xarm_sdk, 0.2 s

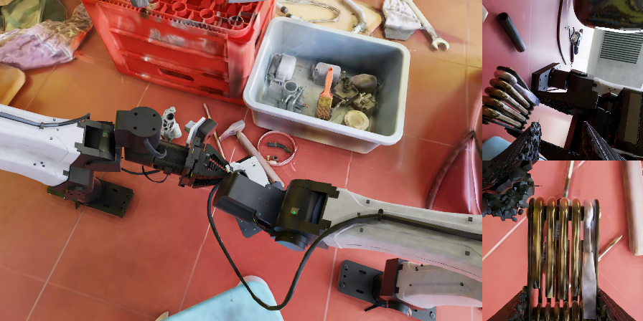R 66 -27 113, 31 32 -90, 73 -68 1, 40. L 92 28 165, 11 -95 -28, 12 -27 96, 30. Camera -113 -59 728, 39 12 -91, 31 -95 1
right.set_servo_cartesian([66.2, -27.0, 112.6, 179.1, -26.3, 47.3])
right.set_gripper_position(364)
left.set_servo_cartesian([91.8, 28.3, 164.7, 106.6, 4.5, 8.1])
left.set_gripper_position(271)

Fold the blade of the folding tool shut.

right.set_servo_cartesian([55.8, -36.4, 120.5, 179.1, -24.2, 49.2])
right.set_gripper_position(0)
left.set_servo_cartesian([85.8, 69.2, 173.4, 109.2, 5.1, 7.4])
